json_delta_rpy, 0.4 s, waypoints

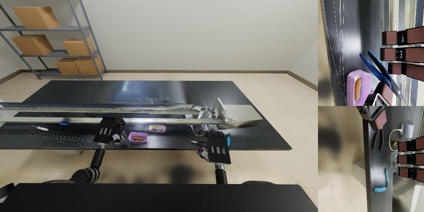R 458 -331 72, 74 56 -37, 59 -81 -4, 77, tips -29 90 162, -9 170 194, -14 193 170, -12 213 141. L 542 254 140, 48 -86 -15, -85 -50 13, 20, tips -20 -100 155, -29 -136 152, -41 -134 112, -39 -153 86. Base. Camera 110 0 801, 71 0 -70, 0 -100 0

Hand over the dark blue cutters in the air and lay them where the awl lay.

{"right": {"position": {"x": 0.3, "y": 0.6, "z": 0.1}, "rotation": {"roll": -0.1, "pitch": -0.1, "yaw": 0.1}, "grip": 0.65, "thumb": {"thumb_x": 0.9, "thumb_y": 0.5, "thumb_z": -0.5}, "index": {"index_x": 0.2, "index_y": 0.2, "index_z": 0.1}, "middle": {"middle_x": 0.2, "middle_y": 0.2, "middle_z": 0.1}}, "left": {"position": {"x": 9.9, "y": 77.0, "z": -52.0}, "rotation": {"roll": 21.8, "pitch": -8.9, "yaw": -3.5}, "index": {"index_x": -0.1, "index_y": 0.3, "index_z": -0.2}, "middle": {"middle_x": 0.0, "middle_y": -0.2, "middle_z": 0.1}, "ring": {"ring_x": -0.1, "ring_y": 0.1, "ring_z": -0.1}}, "base": {"forward": 0.0, "left": 0.0, "turn_left": 0.1}}
